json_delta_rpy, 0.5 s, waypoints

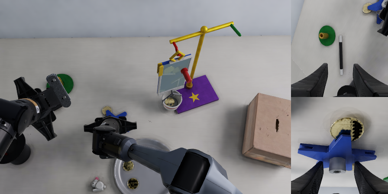R 344 124 28, 57 4 -82, -7 100 0, 48. L 304 277 228, 50 8 -86, -74 -48 -48, 38. Camera 2 -2 862, 47 2 -88, 2 -100 -1

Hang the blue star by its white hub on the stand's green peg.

{"right": {"position": {"x": 0.1, "y": -0.2, "z": 3.5}, "rotation": {"roll": 0.2, "pitch": 0.0, "yaw": -0.2}, "grip": 0.12}, "left": {"position": {"x": 0.1, "y": -0.1, "z": 0.0}, "grip": 0.39}}
